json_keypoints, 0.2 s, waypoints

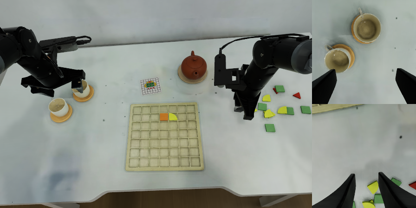R 367 -214 61, 7 6 -100, 98 -18 6, 34. L 411 288 120, 17 -2 -99, 6 -100 3, 83. Camera 20 -2 630, 54 4 -84, -3 -100 -7
{"right": {"points": [358.5, -221.5, 180.2, 340.2, -209.1, 59.2, 392.9, -218.5, 62.2]}, "left": {"points": [390.1, 290.3, 237.9, 413.8, 236.5, 121.3, 407.6, 339.4, 118.2]}}

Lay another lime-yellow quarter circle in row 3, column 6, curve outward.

{"right": {"points": [360.3, -290.2, 181.0, 338.4, -285.5, 60.0, 391.6, -296.7, 62.2]}, "left": {"points": [390.3, 290.5, 237.7, 414.0, 236.3, 121.1, 407.7, 339.7, 117.8]}}
